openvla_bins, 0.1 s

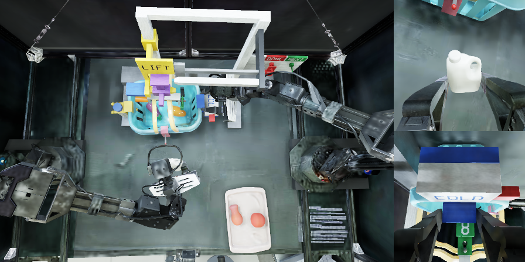R 28 -96 764, -83 8 56, 2 99 -11, 43. L -65 120 792, 2 -52 85, 92 -32 -22, 39. Camera 899, 3 -14 -99

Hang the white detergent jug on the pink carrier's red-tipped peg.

128 128 128 128 128 128 0 121 128 126 140 124 137 0
